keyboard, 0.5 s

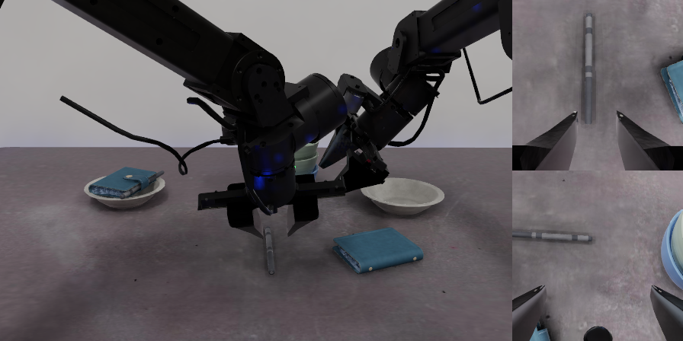R 111 262 762, -63 77 11, -1 -15 99, 88. L 24 289 626, 8 84 54, 100 -10 1, 31. Camera 353, 0 32 95, 100 0 0

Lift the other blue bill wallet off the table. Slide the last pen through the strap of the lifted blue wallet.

R> d38 f18 s38 k1 q10 l1 L> x1
